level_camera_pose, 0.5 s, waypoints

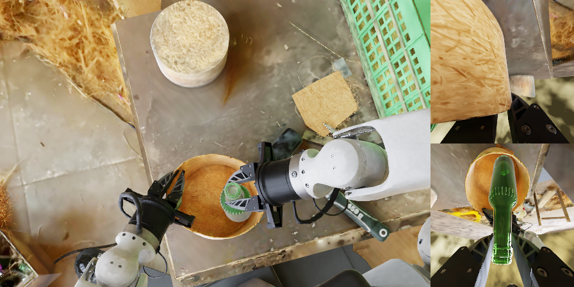R 25 962 112, -72 69 -9, 10 -3 -99, 28. L -75 1091 166, 38 44 82, -92 8 38, 7. Camera 1192, 0 98 21, 100 0 0
R506741278428569491510497401028 L481773292538544582408508538007

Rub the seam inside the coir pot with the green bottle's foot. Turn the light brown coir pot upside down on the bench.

R500741275421558483509483402000 L481773292537544582408509537000
